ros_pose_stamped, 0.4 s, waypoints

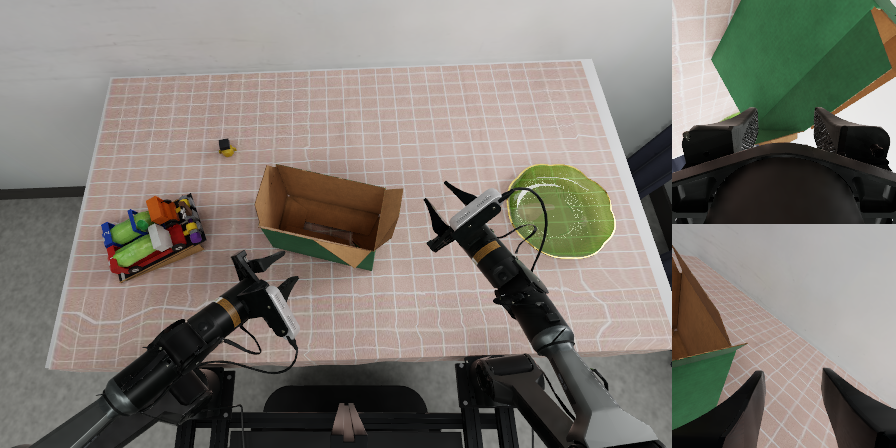R 315 -192 234, 89 42 -21, 46 -74 48, 41. L 195 101 200, 63 -60 -49, 77 39 51, 46. Camera -6 1 915, 37 0 -93, -4 -100 -2
right_pose: {position: {x: 0.3146, y: -0.1917, z: 0.2338}, orientation: {x: 0.690, y: 0.357, z: 0.629, w: 0.025}}
right_gripper: {position: 0.0409}
left_pose: {position: {x: 0.1954, y: 0.1008, z: 0.2003}, orientation: {x: 0.553, y: 0.663, z: -0.033, w: 0.504}}
left_gripper: {position: 0.0464}

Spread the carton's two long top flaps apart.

right_pose: {position: {x: 0.3550, y: -0.1700, z: 0.2640}, orientation: {x: 0.747, y: 0.340, z: 0.569, w: 0.046}}
right_gripper: {position: 0.0414}
left_pose: {position: {x: 0.2047, y: 0.1070, z: 0.2254}, orientation: {x: 0.603, y: 0.618, z: 0.024, w: 0.503}}
left_gripper: {position: 0.0475}
